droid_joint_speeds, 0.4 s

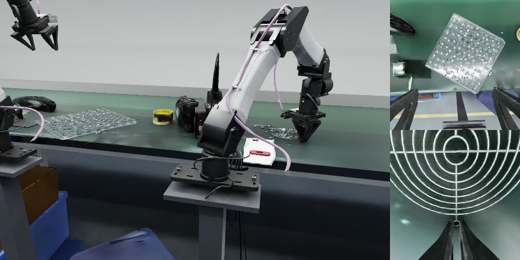R joints -33 131 99 -58 0 -76, 364 -543 13, 0 1 -100, 69 -73 0, 7. L joints 12 75 91 -80 7 11, 275 349 300, 46 -2 -89, -1 -100 2, 90. Camera -577 -409 337, 92 23 -32, 25 -97 0

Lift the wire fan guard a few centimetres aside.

[-0.10, 0.26, 0.65, -0.31, 0.01, -0.07, 1.00, 0.00, 0.00, 0.00, 0.00, 0.00, 0.00, 0.00]
